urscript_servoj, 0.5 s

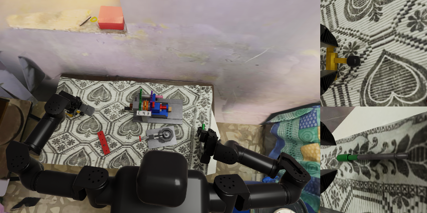R joints -48 -81 79 -145 68 -5 71, 332 -244 68, 52 -7 -85, 14 99 0, 40. L joints -57 85 -68 -99 -20 -2 -74, 405 519 80, 8 20 -98, -94 34 -1, 38. Camera 68 15 1243, 32 1 -95, 6 -100 1
servoj([-0.8431, -1.4146, 1.3776, -2.5228, 1.1869, -0.0925, 1.2347]) # right
rq_move(147) # right
servoj([-0.9930, 1.4854, -1.1844, -1.7330, -0.3551, -0.0397, -1.2859]) # left
rq_move(151) # left

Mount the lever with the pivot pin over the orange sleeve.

servoj([-0.8364, -1.3719, 1.3861, -2.4487, 1.2027, -0.1113, 1.1989]) # right
servoj([-0.9675, 1.4638, -1.2097, -1.6762, -0.3897, -0.0631, -1.2343]) # left
rq_move(166) # left
